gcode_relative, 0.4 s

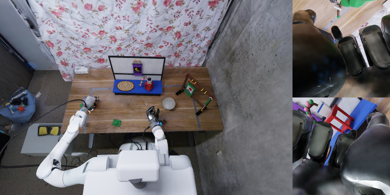R 482 -130 162, 80 -53 -28, -54 -84 4, 30, tips 1 -152 239, 1 -192 240, 9 -149 145, 31 -152 139, 49 -153 126. L 527 388 168, 29 -4 -96, 95 13 28, 33, tips -33 150 226, -33 195 225, -17 158 128, 3 162 122, 21 171 111. Camera -80 -21 1379, 48 -2 -88, -2 -100 1

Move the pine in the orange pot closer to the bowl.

T1 G91 G1 X0.3 Y0.5 Z-0.2 A-0.1 B0.0 C0.1 S30.1
T2 G91 G1 X0.9 Y26.1 Z-23.3 A27.5 B-2.2 C-8.5 S35.3
